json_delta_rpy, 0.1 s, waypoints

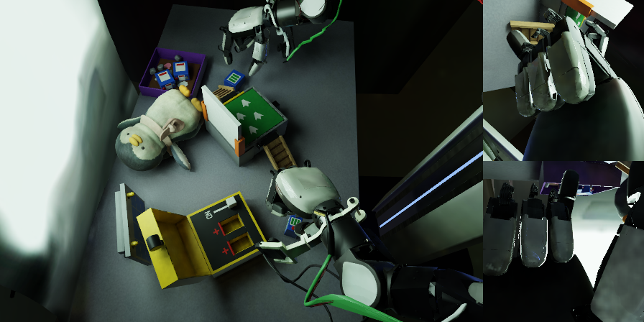R 474 -233 51, 42 66 -62, -84 54 0, 55, tips 40 112 71, 44 32 77, 24 75 5, 38 73 -10, 51 70 -25. L 366 191 94, -23 -20 -95, 36 -92 11, 49, tips 33 -106 77, 36 -32 80, 22 -73 12, 37 -72 -1, 51 -71 -14. Camera 461 380 678, 1 -46 -89, -100 -2 0

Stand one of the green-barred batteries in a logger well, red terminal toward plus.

{"right": {"position": {"x": 0.5, "y": 0.2, "z": -0.3}, "rotation": {"roll": 0.0, "pitch": 0.1, "yaw": 0.8}, "grip": 0.62, "thumb": {"thumb_x": 0.2, "thumb_y": -1.6, "thumb_z": -0.2}, "index": {"index_x": 0.1, "index_y": 0.8, "index_z": -0.2}, "little": {"little_x": -0.1, "little_y": 0.0, "little_z": -0.1}}, "left": {"position": {"x": -5.3, "y": 3.3, "z": -1.5}, "rotation": {"roll": 0.5, "pitch": 0.0, "yaw": 18.9}, "grip": 0.49, "thumb": {"thumb_x": 0.1, "thumb_y": 0.5, "thumb_z": -0.1}, "index": {"index_x": 0.1, "index_y": -0.5, "index_z": -0.1}}}
